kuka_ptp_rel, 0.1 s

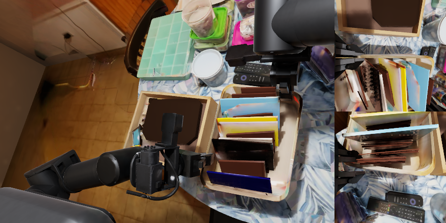R joints -98 -27 118 -91 -54 56 46, 425 -135 137, -22 3 -98, 97 -11 -22, 22. L joints -20 56 -62 -142 110 20 74, 233 64 140, 29 -28 -91, -13 -96 25, 6. Camera 156 -173 743, 29 53 -79, 16 -85 -51

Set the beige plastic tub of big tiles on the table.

R: PTP_REL {A1 1.39, A2 0.52, A3 0.15, A4 1.49, A5 0.52, A6 -0.98, A7 -0.54}
R: GRIP(0.0)
L: PTP_REL {A1 0.60, A2 -0.30, A3 -0.54, A4 1.62, A5 -1.82, A6 0.08, A7 -1.59}
L: GRIP(0.0)
